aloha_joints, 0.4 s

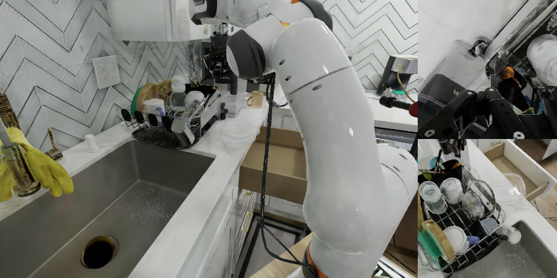R joints 6 37 -36 -57 21 98 -10, 732 -196 227, 15 -6 -99, 23 97 -3, 35. Camera -103 368 426, 75 -47 -46, -53 -85 0
[0.110, 0.638, -0.630, -0.999, 0.374, 1.716, -0.183, 0.40]

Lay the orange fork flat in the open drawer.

[0.097, 0.663, -0.621, -0.976, 0.404, 1.715, -0.197, 0.40]
